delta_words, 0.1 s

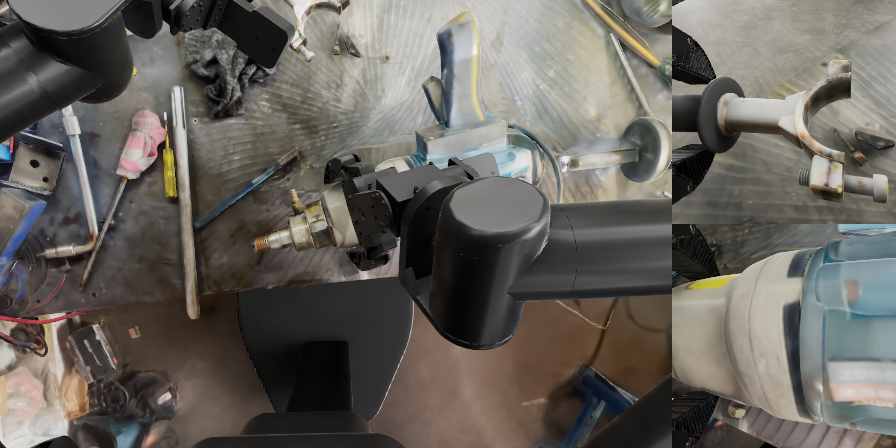R 5 668 -8, -30 95 -9, 29 1 -96, 94. L -106 658 337, 31 81 50, -51 58 -63, 55. Camera 716, -1 100 -3, 100 1 0

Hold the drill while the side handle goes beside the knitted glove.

R right 0 tipaway 0 close 25 L down 9 away 5 tipaway 1 cw 1 close 30
